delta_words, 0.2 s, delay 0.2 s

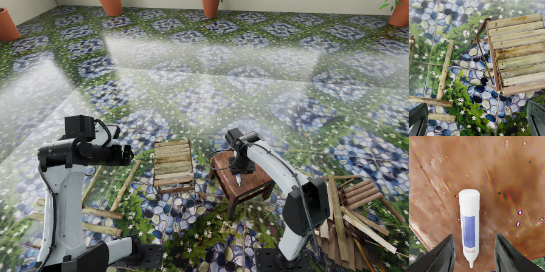R 139 721 357, 2 100 4, 100 -2 5, 40. L -326 538 337, 2 87 50, 100 -1 -3, 98. Camera 1002, -2 79 62, 100 2 0

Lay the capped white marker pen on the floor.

R left 3 down 10 away 5 tipaway 1 cw 1 tipleft 1 close 1 L right 0
